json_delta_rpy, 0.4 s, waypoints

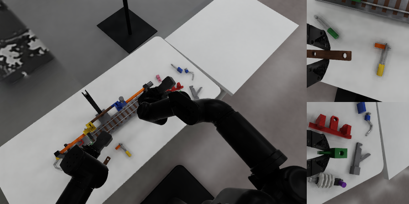R 479 -387 76, -16 -68 -71, -97 24 -1, 6. L 454 138 114, -5 -2 -100, -98 -19 5, 18. Camera 242 6 1053, 28 -27 -92, -69 -72 0

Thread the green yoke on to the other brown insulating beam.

{"right": {"position": {"x": -0.1, "y": -0.1, "z": -0.1}, "rotation": {"roll": 0.0, "pitch": 0.2, "yaw": 0.1}, "grip": 0.00}, "left": {"position": {"x": 0.7, "y": -9.0, "z": 26.6}, "rotation": {"roll": -9.6, "pitch": 1.7, "yaw": 14.8}, "grip": 0.00}}
